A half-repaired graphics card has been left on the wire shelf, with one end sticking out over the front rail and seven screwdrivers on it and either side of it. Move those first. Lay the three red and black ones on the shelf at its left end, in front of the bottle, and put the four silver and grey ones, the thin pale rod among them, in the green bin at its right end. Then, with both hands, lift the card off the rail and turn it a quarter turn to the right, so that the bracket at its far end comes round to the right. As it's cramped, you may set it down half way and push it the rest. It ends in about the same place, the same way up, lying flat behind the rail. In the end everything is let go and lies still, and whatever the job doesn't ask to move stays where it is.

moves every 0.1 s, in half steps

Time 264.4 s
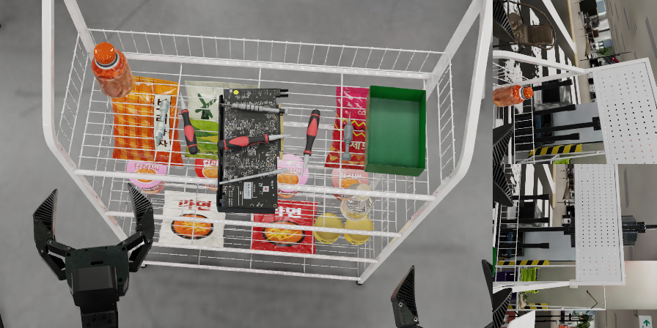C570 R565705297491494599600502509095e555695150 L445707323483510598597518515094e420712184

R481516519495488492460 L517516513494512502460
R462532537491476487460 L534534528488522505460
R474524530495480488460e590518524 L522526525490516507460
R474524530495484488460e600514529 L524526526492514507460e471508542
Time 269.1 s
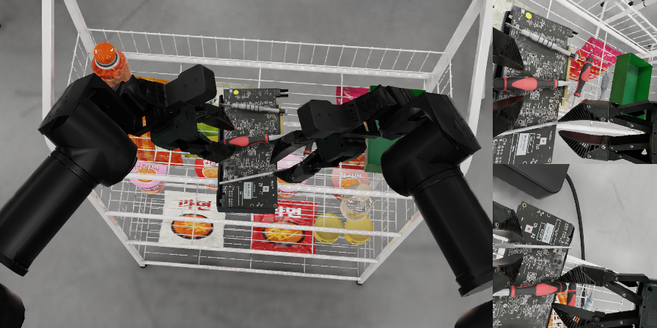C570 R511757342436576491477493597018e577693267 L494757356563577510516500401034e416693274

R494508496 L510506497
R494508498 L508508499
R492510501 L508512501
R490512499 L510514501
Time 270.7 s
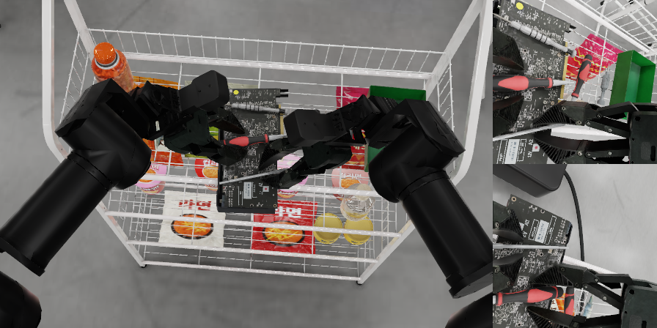C570 R506762341436576491477493597018e574693268 L498762357563577510516500401034e421695275

hold
hold
hold
R502502500500500500482 L500500500500500500466
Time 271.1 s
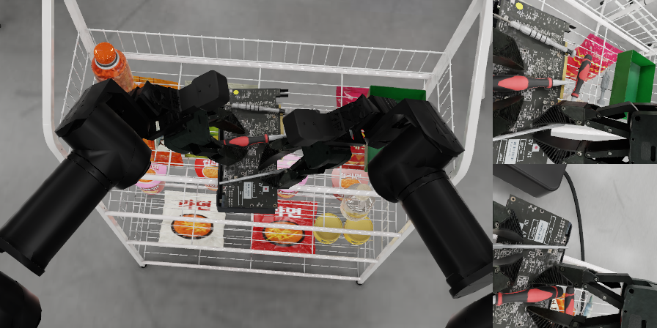C570 R506762341436576491478493597015e574693268 L498762357563577510516500401029e421695275

R500502500500500500482 L500500500500500500466
R500502500500500500489 L500500500500500500476
L500500500500500500484
L500500500500500500484
L500500500500500500484
R500482500 L500482500
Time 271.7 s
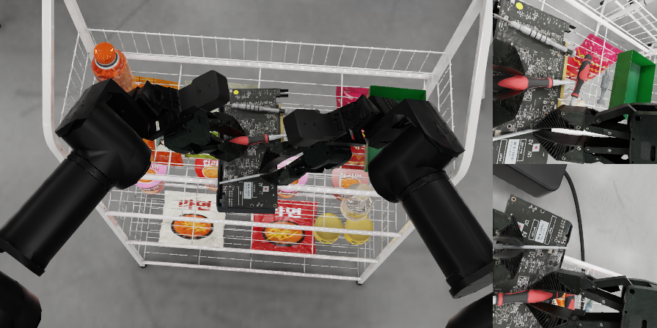C570 R506762341436576491478493597005e574693268 L498762356563577510516500401017e421695275

R500464500 L500464500
R498442502 L502440502
R498432502 L502428504
R496454504 L502452504
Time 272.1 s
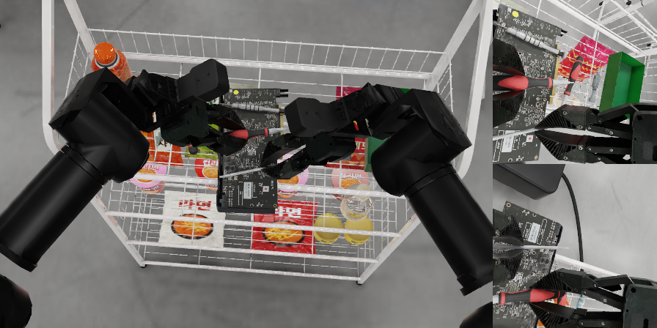C570 R506752341436577491478493597005e578692267 L498752356563577510516500401017e418693276

R496482502 L502480504
R500496500
R500496500
R500496500
R500496500
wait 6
R516500505502514500496 L480500501502488504490
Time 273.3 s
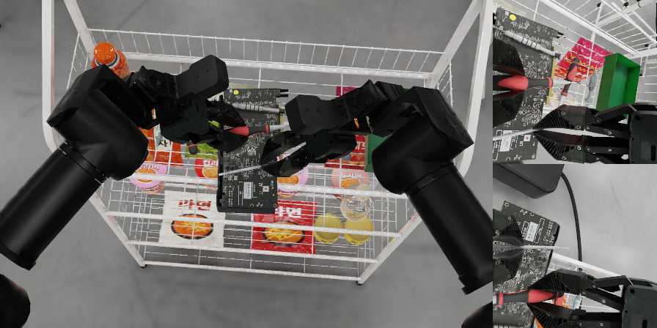C570 R507751342436576492480492598005e579692266 L498751357563577512518501402017e417692275

R533502512502530498496 L462502501507476508490
R539504511502536498496 L456504497507472508490
R533500510504536500496 L459504493507474508490
R537502509504536498496 L458502497507474508490
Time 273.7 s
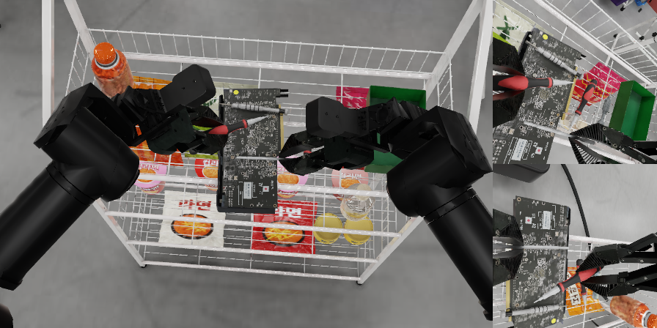C570 R515751345437577511506491599005e587697259 L488751357554580528537507407017e412696270

R537502509502534498496 L458502497507474508490
R535500510502534498496 L456502497507472508490
R537502511502536498496 L456502497507472508490
R537502509502536498496 L458504497507474508490
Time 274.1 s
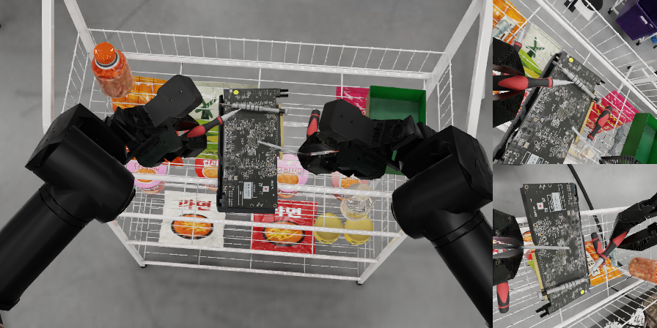C570 R524752347444578528532490594005e590701252 L478752358541581542555515418017e410700264

R539502511502536498496 L460502497507474508490
R539502511504536498496 L460502497507472508490
R537502511504536498496 L458502499507472508490
R535502510502534500496 L460504497507472508490
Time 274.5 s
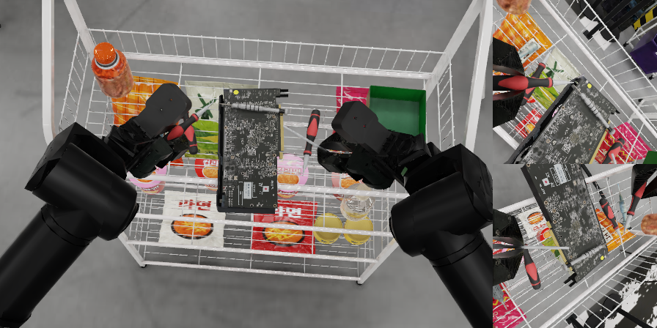C570 R532752350455578543556487582005e589705247 L468752358526581553570522432017e413705260

R535500510502536500496 L458504497507472508490
R539502511502536498496 L460504497507474508490
R535502510502536498496 L456504499507472508490
R539502511502536498496 L458504497507472508490
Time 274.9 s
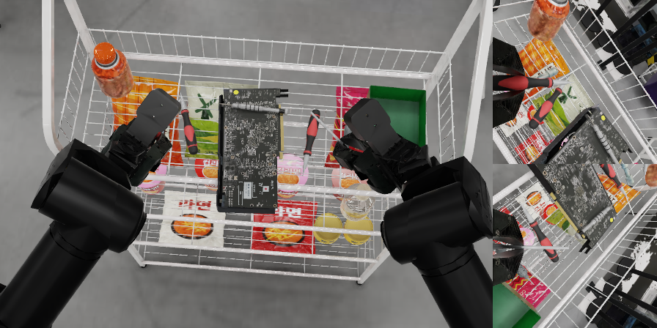C570 R541752353470578555576484563005e583710244 L458752358509579561580531449017e418710255

R535502510502536500496 L458504497507472508490
R539502511502536498496 L456506497510474505490
R520504505500520500496 L476506494500482506490
R522504506502522500496 L478504494498482506490e460470529
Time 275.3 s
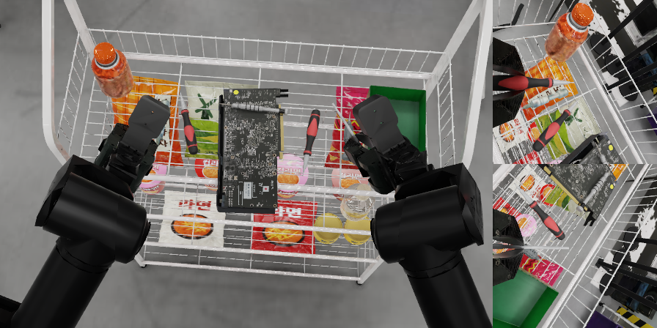C570 R548752355483577561587483545005e575713244 L452753357498576565585535462017e422714251

R537504509502532498496 L462500499501472510490e464470531
R535506508500536500496 L432492501505462514490e483484519
R541506509502538498496 L424490499507458514490e508500503
R539508507500536498496 L430496499507460512490
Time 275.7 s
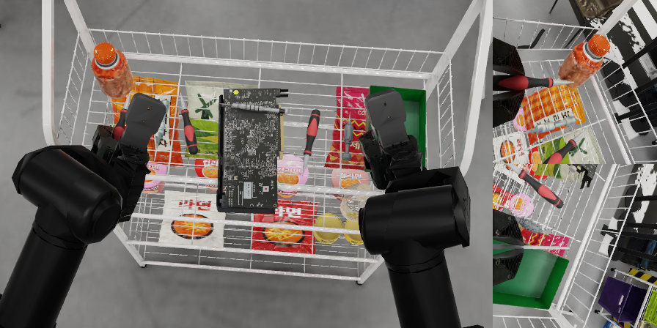C570 R556753358502576565596481521005e564715244 L441752358477572565588544483017e421713253

R539508507500536500496 L450508497507468508490
R541504511502536500496 L456510495507472508490
R539508509502536498496 L458516495505472508490
R547506511502538496496 L458518499505470508490e514504499
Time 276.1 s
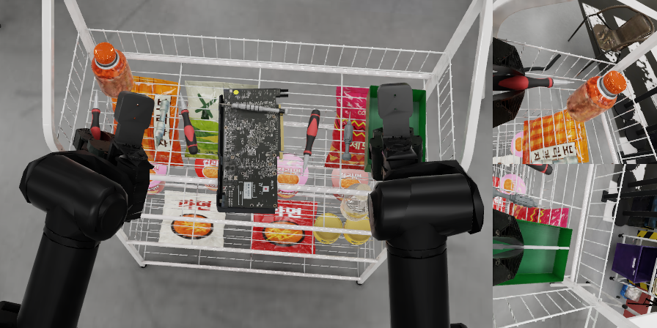C570 R565754360520575563598479494005e558714246 L431753357459567562587549505017e428716252

R541516509500532498496 L472532504502484504490e486496503
R539528507500526500496 L477542510
R522546502500512500496 L489544509
R510556499 L499546508
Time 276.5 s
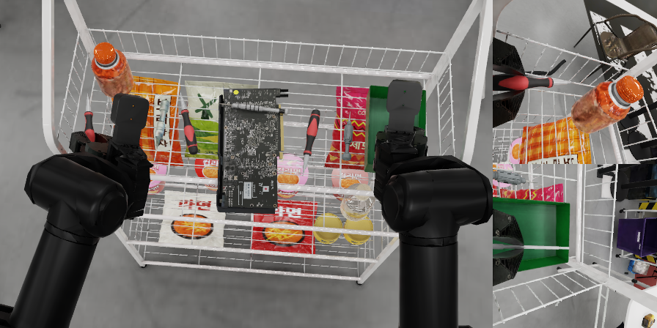C570 R571760362529574561596480479005e560714247 L428761360456566561586550509017e425715252

R502562496 L501546510
R498560496e530502494 L499546512e487490513
R500548494e536498498 L499538508e487490511
R508536493 L496530504
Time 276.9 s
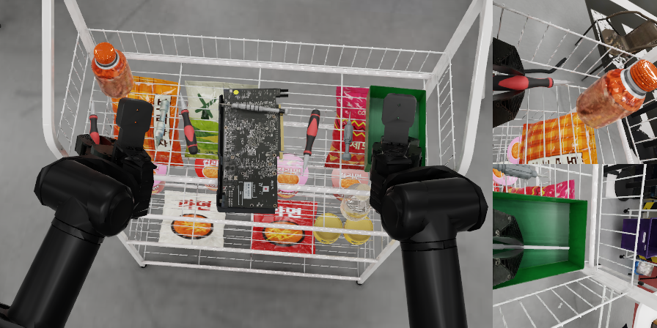C570 R571770362529574560596480480005e565714245 L428769362456566560586550509017e423713253

R498520498 L502518502
R498512496 L500510500
R500504498498500498514e522494504 L500504500500498500514
R500502498498500498509e528492506 L500502500500498500510
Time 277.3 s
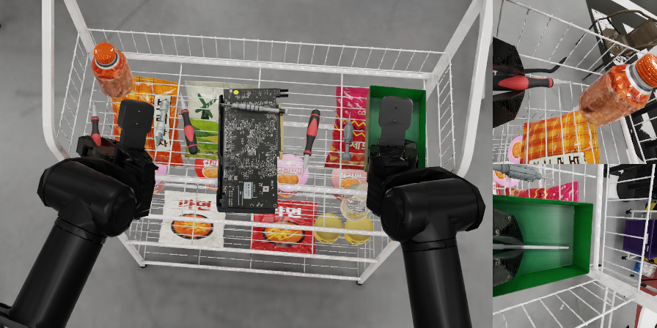C570 R571771362529575560596480480009e567714245 L428770362456566560586550509020e423713253

R501490492500500498506 L507492491500500500508
R491484483 L513484483
R495462488 L513466485
R500442496e521490511 L506448494
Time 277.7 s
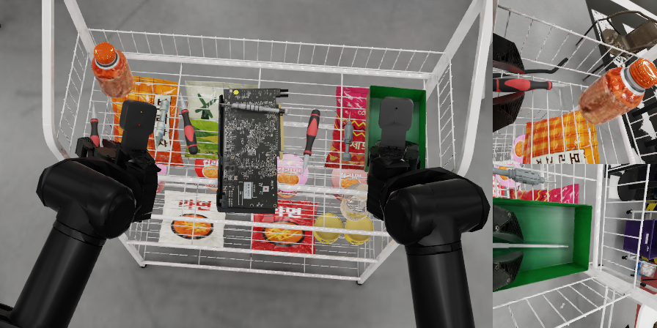C570 R569766359528575559596480480012e568714245 L429765359455567560586550508024e424714253

R502432504e525486516 L502438502e491490515
R510434503 L502436504e489488519
R504462502 L496462504
R502486502 L498488502
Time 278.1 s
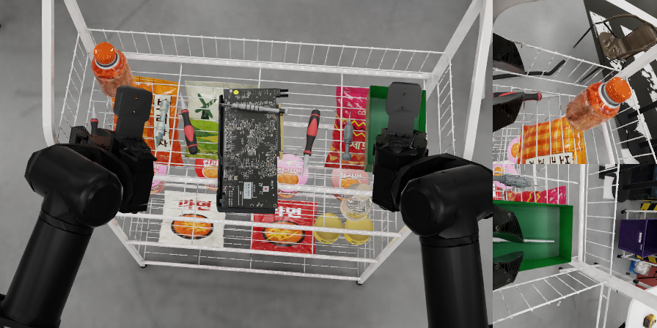C570 R570756360528575560596480480012e570712247 L429755360456566560586550509024e423712255

hold
hold
hold
hold
hold
